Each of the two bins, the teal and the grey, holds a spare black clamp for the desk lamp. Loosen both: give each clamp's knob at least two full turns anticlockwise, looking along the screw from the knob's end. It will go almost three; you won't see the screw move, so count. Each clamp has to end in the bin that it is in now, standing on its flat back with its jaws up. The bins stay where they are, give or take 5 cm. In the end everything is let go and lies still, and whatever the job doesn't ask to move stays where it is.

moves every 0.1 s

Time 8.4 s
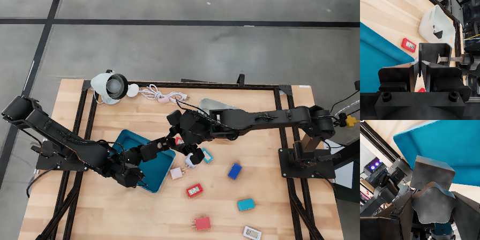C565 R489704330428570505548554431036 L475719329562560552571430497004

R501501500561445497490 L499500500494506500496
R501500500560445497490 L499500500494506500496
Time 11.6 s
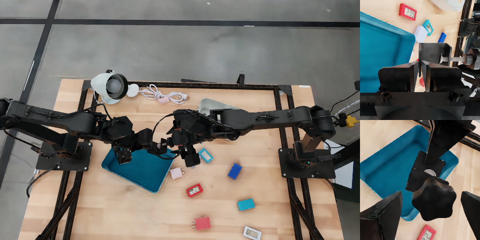C565 R490704328429570502484482597059 L474719328570571498571430499004

R500500500433561503500
R500500499433560503500
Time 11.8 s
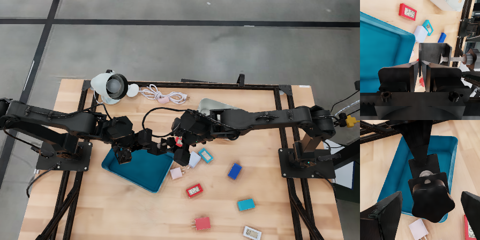C565 R489704328428569502528526592059 L474719328570571498571430499004

R500499499433560503500
R501500500433560503500
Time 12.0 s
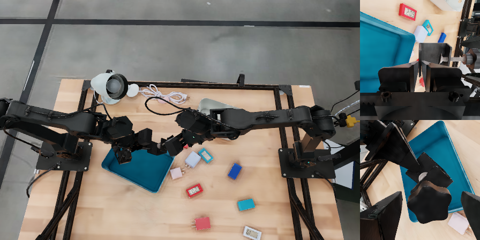C565 R489704329428569503560561552059 L474719328570571498571430499004

R501500500433561503500
R500500500433561502500
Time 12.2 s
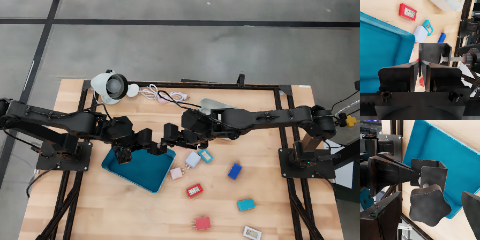C565 R489704329428569504569572491059 L474719328570571498571430499004

R500500499434560502500
R500500499438556503500
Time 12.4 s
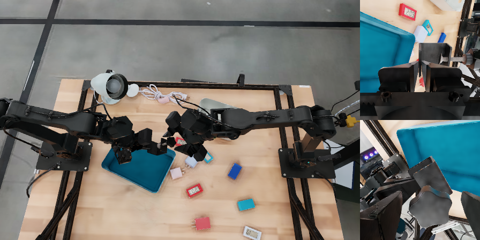C565 R490704330429570504558562447059 L474719328570571498571430499004

R500501500441553503500
R500500500457539502500
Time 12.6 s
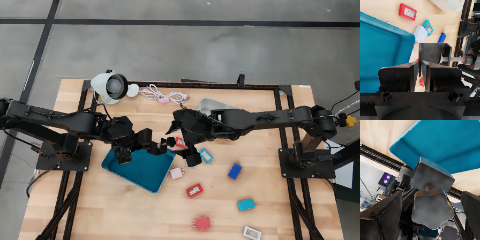C565 R490704330429570504521527406059 L474719328570571498571430499004

R501501500470527501500
R500500499486513500463
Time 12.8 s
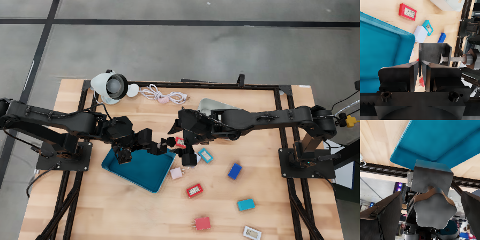C565 R490704330429571504505511401053 L474719328570571498571430499004

R500499500493506500463
R500499500498502500475
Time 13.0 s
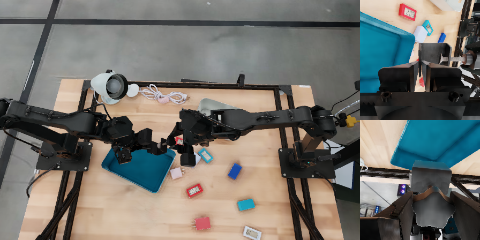C565 R490704330430571504502508400036 L474719328570571498571430499004

R500500500499501500487
R500500500513488499487 L500499500499501500496
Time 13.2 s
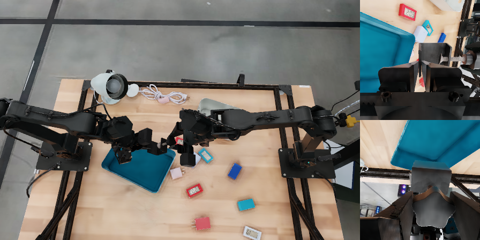C565 R490704330430571504504510401036 L474719328570571498571430499004

R500500500527476499487 L500499501497502500496
R500500500545459499490 L499500500495505500496
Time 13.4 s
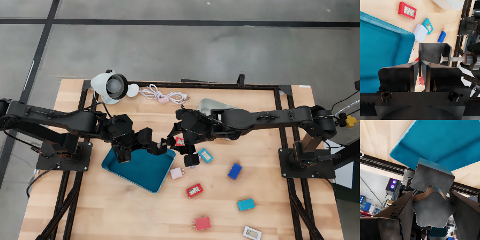C565 R490704330429570505525531408036 L474718328570571494571430499004

R501501500555450498490 L499500501495506500496
R501500499560445497490 L499500501495506500496
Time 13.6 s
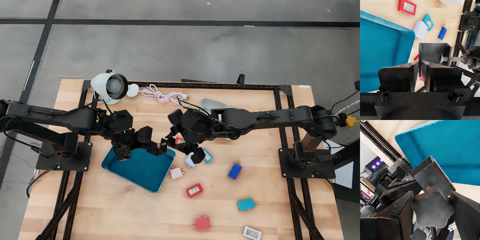C565 R489703330428569505554561442036 L474718328570571489571430499004

R501501499561445497490 L499500500494506500496
R501501499561445497490 L499500500494506501496
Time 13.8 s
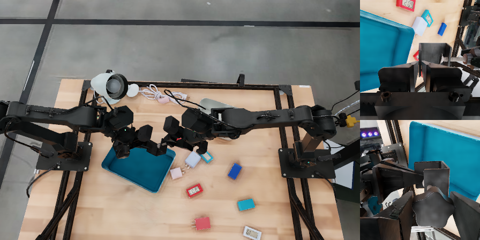C565 R489702330427568504566572481036 L474718328570570484571429499004

R502503499561445496490 L499500501494506501496
R502502499560446496490 L499500501494506501496
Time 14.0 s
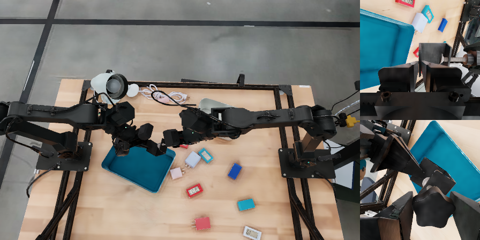C565 R489701329426567503559563550036 L474718328568569477571430499004

R502503499560445496490 L499500501494506500496
R502504499561445496490 L499500501494506501496
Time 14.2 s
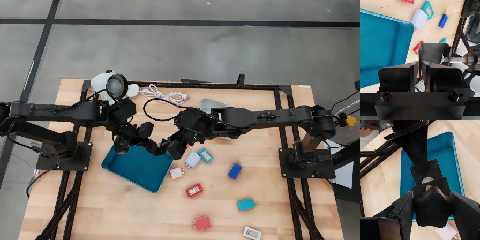C565 R489701328426567502532533589036 L474718328567568472571430499005

R503504500561445496490 L499500500493506501496
R503504500561446496490 L498500500493506501496
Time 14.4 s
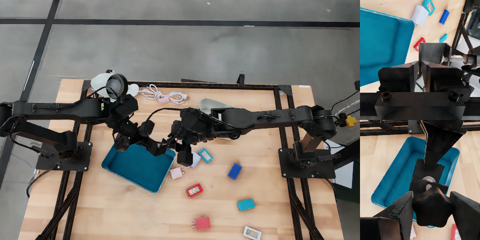C565 R489702328426568501494492599036 L474718328566567466572430500005

R503504500561446496490 L498501500494506500496
R503505500561446496490 L499500500494506500496
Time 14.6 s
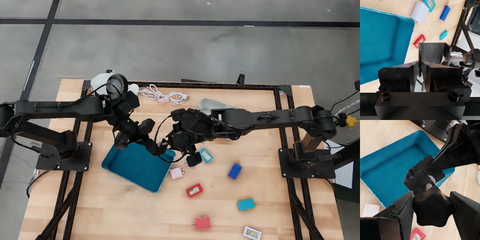C565 R490702328427569501458454578036 L474718329565566461572430500005

R502503500561445496490 L499500500494507501496
R502503501560446496490 L499499499493507501496
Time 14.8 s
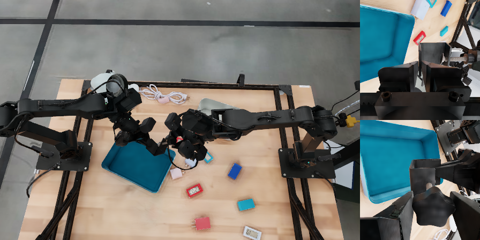C565 R490703328428569501438435545036 L474718329563565457572431501005

R502502500561445497490 L499499499493507500496
R502503500561445497490 L499499500494506500496
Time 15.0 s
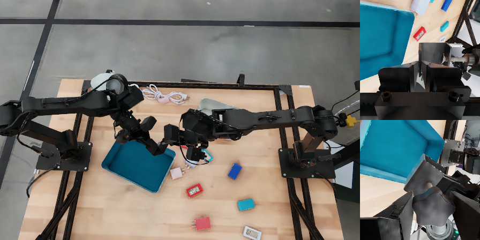C565 R491703328428570502432431475036 L474718328560562450572431501004

R502504501561446496490 L498500499494506500496
R502503501557449496490 L499500499494506501496
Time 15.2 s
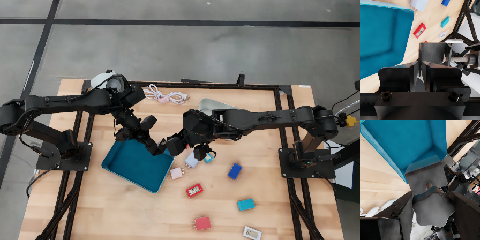C565 R491703329429570502451452427036 L474718328558560446572430500004

R502502501553452497490 L499500499494506501496
R501502501539465498490 L499499500495504500496
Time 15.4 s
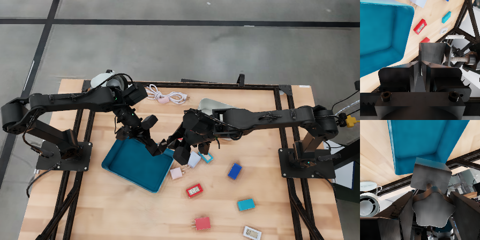C565 R491703329429570503478482404036 L474718328556559441572431500004

R501503501527476498490 L499500500496503500496
R501503500512489499490
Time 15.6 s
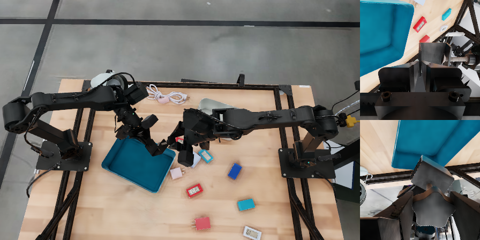C565 R491703329429570503492496400036 L473718328555557439572430500004

R501502500504497499490
R501503500
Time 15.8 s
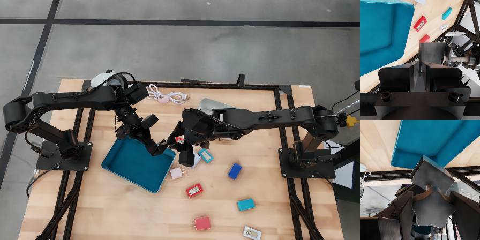C565 R491703329429570503493498400036 L473718328555557439572431500004

R501503500
R501502501
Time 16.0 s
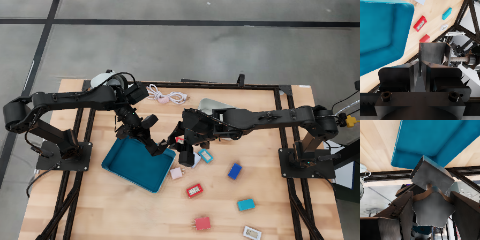C565 R491703329429570503493498400036 L473718328555557439572431500004

R501502501
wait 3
R501500500502499500525
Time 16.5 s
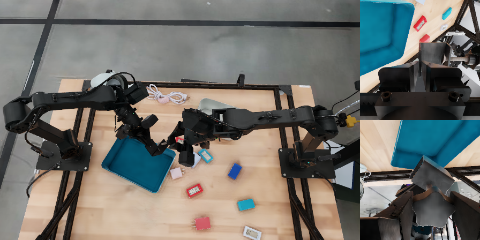C565 R491703329429570504493498400038 L473717328555557439572431500004

R501501500503498500525
R508492500502498500518
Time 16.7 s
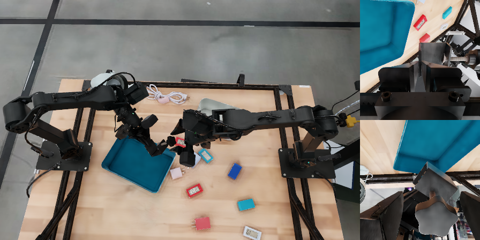C565 R492704330430572505494500400058 L473717328554557438572431501004

R515482498
R531477503496503499500 L494502496501499503496
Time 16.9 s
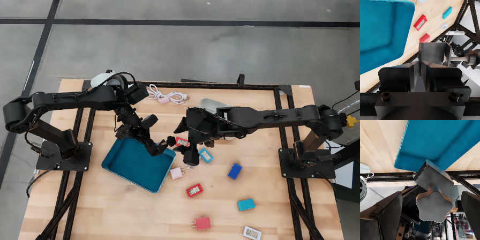C565 R496700330431572504494500400059 L473717328554557438573431501004

R542477508492507496500 L488504491501498505496
R543496517485515492500 L482507487502492514496
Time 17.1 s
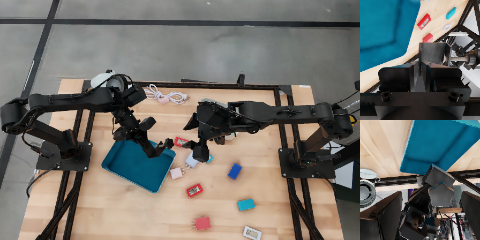C565 R503697331432574504490496401059 L471718326553559439575433501004

R539513523480521489500 L481509486503486522496
R532525526477527486495 L481510487504481528496
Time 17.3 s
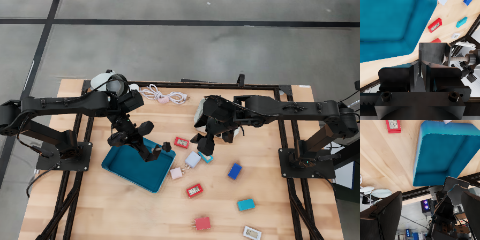C565 R513701337441581504469482407058 L465720323547571447586449509004

R527525524478529485495 L482510488505479529496
R524524522479531485490 L484511490507478528496
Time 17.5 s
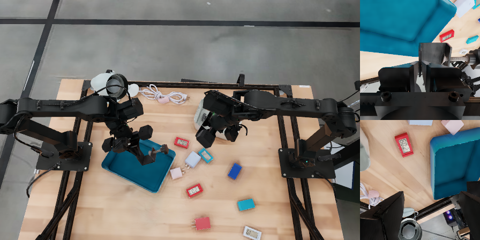C565 R518706342452587503448474419053 L461722320539581457592467520004

R524523522480533485493 L485512491509477527496
R524522522482534484490 L485514492511476525496
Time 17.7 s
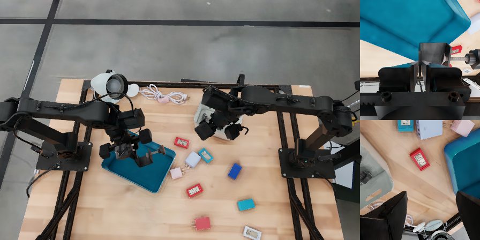C565 R524710346463593502427472438047 L458725318529590468593482533004

R524521522484535484493 L486515493512476523496
R524522523487536484490 L487518493513476521496
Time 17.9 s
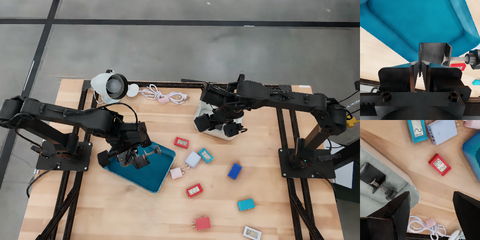C565 R528714349472596501415475454043 L455727317521595478590491543004

R524523523489537485493 L488521494514476520496
R525525524492537485490 L491532495513480516496
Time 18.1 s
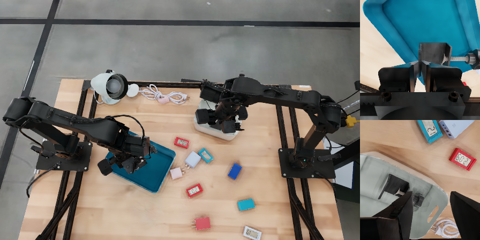C565 R533718353483599500403483480037 L453731316510599490582498557004

R527526526494536485493 L493542496511484512496
R528527527496532488490 L497544499506492506496
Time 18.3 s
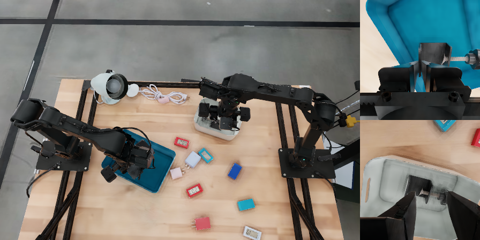C565 R540725359496600499401496512029 L451741315500600499574500567004

R528528528498528491494 L500541500502497501496
R522522522499518495500 L501531501
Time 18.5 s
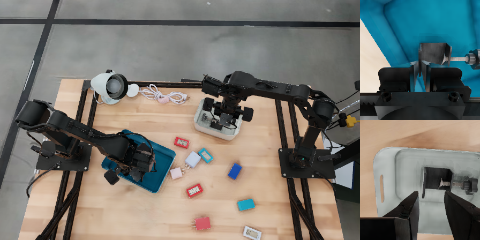C565 R546730365502600498404502529025 L451748315501600500574499568004

R515515516500511498500 L500522500
R506507507500504500500 L500514500
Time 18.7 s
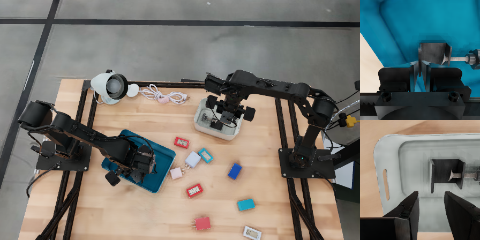C565 R548733367503600498406504534025 L451751315501600500574499568004

R501501502 L499511501
R498498500 L501505501
